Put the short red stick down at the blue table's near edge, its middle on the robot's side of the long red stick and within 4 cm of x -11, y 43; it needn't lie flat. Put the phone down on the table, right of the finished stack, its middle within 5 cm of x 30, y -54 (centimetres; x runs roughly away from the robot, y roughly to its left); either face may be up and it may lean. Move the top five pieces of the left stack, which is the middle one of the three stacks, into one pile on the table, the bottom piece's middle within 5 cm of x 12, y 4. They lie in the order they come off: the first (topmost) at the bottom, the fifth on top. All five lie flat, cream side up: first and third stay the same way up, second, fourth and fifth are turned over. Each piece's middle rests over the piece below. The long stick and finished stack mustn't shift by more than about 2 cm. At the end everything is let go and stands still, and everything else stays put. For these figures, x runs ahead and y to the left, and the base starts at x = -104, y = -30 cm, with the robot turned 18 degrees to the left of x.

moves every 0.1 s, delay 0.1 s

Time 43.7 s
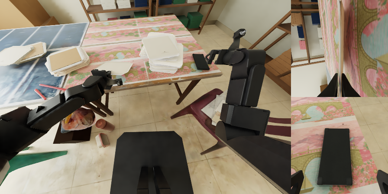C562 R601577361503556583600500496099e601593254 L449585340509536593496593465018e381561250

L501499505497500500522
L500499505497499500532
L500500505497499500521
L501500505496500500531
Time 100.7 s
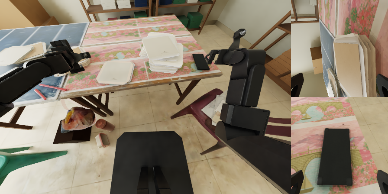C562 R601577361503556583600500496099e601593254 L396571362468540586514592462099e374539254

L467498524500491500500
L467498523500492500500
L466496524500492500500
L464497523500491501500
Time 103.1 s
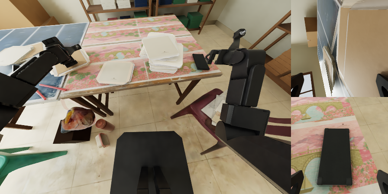C562 R601577361503556583600500496099e601593254 L370577376445539573526592470098e380544266

L504494495496502500500
L503475495496502501500
L511475485502502503500
L517478477508501505500
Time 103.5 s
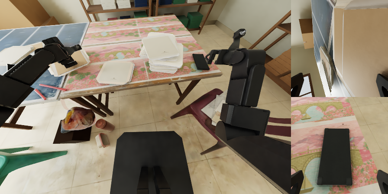C562 R601577361503556583600500496099e601593254 L372575374445543572526590466099e379543264

L525495469506502505500
L529502468504503505500
L528497470505504505500
L525493472505503505500
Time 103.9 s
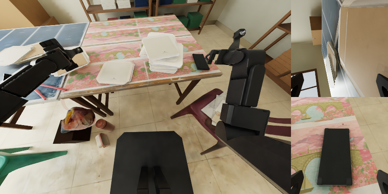C562 R601577361503556583600500496099e601593254 L380572363442534574522594474099e376543257

L516496480503502504500
L515497485503503503500
L512496484503502503500
L512498483502502503500
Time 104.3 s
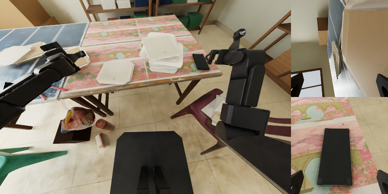C562 R601577361503556583600500496099e601593254 L386571356442527577518596479099e375544252

L511497487502501503500
L509498489502501502500
L508498491501502502500
L506500490500502503500
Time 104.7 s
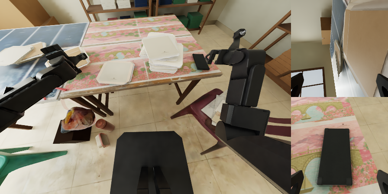C562 R601577361503556583600500496099e601593254 L389570352441524577516597482099e374544250

L505497491501501503500
L505499491
L506499492501501502500
L504498494
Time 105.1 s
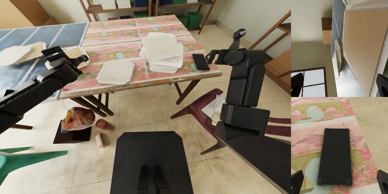C562 R601577361503556583600500496099e601593254 L391570349441522578514598483099e374544249

L503500496
L501499497
L501499497
L501499497
L501499497
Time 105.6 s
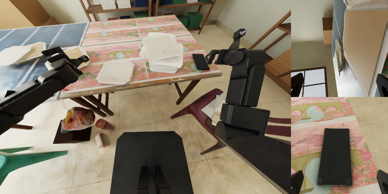C562 R601577361503556583600500496099e601593254 L391570349441522578514598483099e374544249

L500499498
hold
hold
hold
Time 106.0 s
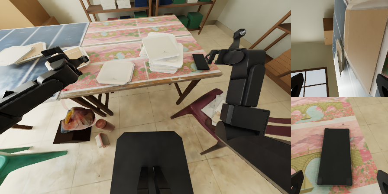C562 R601577361503556583600500496099e601593254 L391570348441521578513598483099e374545249

hold
L500515499503500502500
L500530499506500504500
L499545498502499503500
L491533512
L481512524
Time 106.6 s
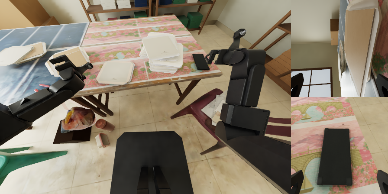C562 R601577361503556583600500496099e601593254 L392578348442512580507599490099e375549249

L473499531501497500500
L473495533502497500500
L482499520501497499460
L491501508500497499460
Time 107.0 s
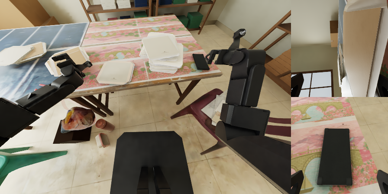C562 R601577361503556583600500496099e601593254 L384580358441512580506599490085e377551253

L497500504500498499460
L498499504501499498460
L498499504501499498460
L498499504501499499469
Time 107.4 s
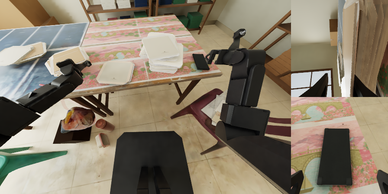C562 R601577361503556583600500496099e601593254 L383581358441512580506599489012e377551253

L499498503501499499488
L500498503
L500497502
hold
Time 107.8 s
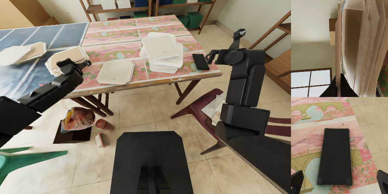C562 R601577361503556583600500496099e601593254 L383580359440512579507599490002e378551254

L500483500
L500466500
L502448501
L501443500503501501498
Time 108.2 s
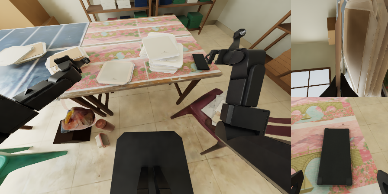C562 R601577361503556583600500496099e601593254 L383572359440514578508599488002e377548254

L502466499
L504487499
L503501497
L502502497
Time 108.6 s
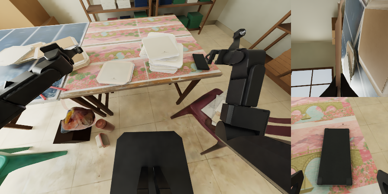C562 R601577361503556583600500496099e601593254 L383562360440512579508599491002e375544253

L502502497
L502502497
L501501498
L500502498
L500502499
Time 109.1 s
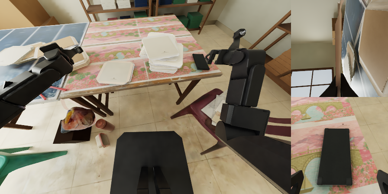C562 R601577361503556583600500496099e601593254 L383562359440512579508599491002e375544253

hold
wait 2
L514499495502504498498
L528497489503509496498
L537497487503511496498
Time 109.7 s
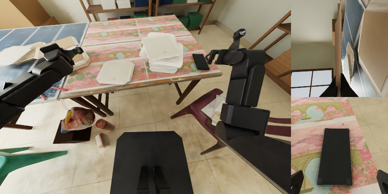C562 R601577361503556583600500496099e601593254 L386562358443512581509599492002e374544252

L538496488504511495498
L538495488504511494498
L535496488503511495498
L535494488503511494498
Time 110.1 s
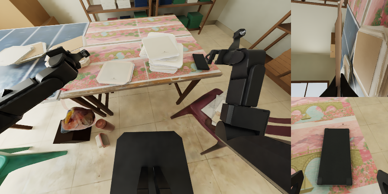C562 R601577361503556583600500496099e601593254 L400562353456511589514599494002e374544249

L536494488504510494498
L536494488504510494498
L537495488503511494498
L538495487503511494498
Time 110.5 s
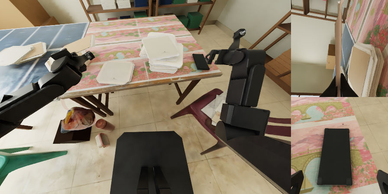C562 R601577361503556583600500496099e601593254 L415560348471511595522598496002e373545248

L537495487502511493498
L539496488502512493498
L541496488502512493498
L540498488501511493498
